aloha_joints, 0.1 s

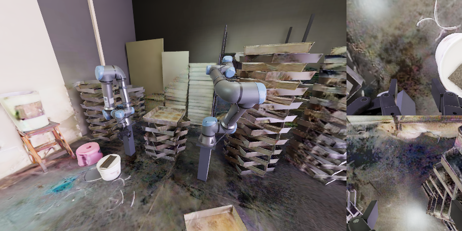R joints -72 -54 -111 -77 82 15, 374 -531 875, 49 1 -87, 1 -100 -1, 88. L joints -203 -100 -160 -8 93 15, -204 295 384, 4 -3 -100, -78 62 -5, 45. Camera -984 -559 1108, 85 36 -39, 39 -92 0
[-3.535, -1.751, -2.796, -0.146, 1.618, 0.268, 0.52, -1.252, -0.940, -1.940, -1.344, 1.429, 0.261, 1.00]

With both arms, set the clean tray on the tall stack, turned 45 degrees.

[-3.388, -1.512, -2.772, -0.389, 1.658, 0.288, 0.52, -1.252, -0.940, -1.940, -1.344, 1.429, 0.261, 1.00]
